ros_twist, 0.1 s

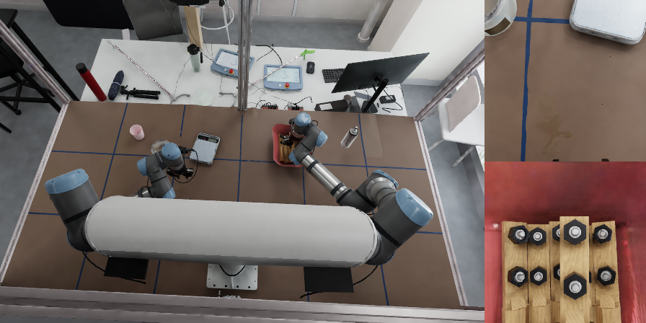R 674 -328 75, 0 0 -100, 4 -100 0, 27. L 396 296 190, 0 0 -100, 4 -100 0, 42. Camera -155 -25 1609, 42 0 -91, 4 -100 2

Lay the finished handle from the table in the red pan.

right_twist: {linear: {x: 0.002, y: 0.001, z: -0.003}, angular: {x: 0.00, y: 0.00, z: 0.00}}
right_gripper: {position: 0.004}
left_twist: {linear: {x: 0.000, y: 0.000, z: 0.000}, angular: {x: 0.00, y: 0.00, z: 0.00}}
left_gripper: {position: 0.042}
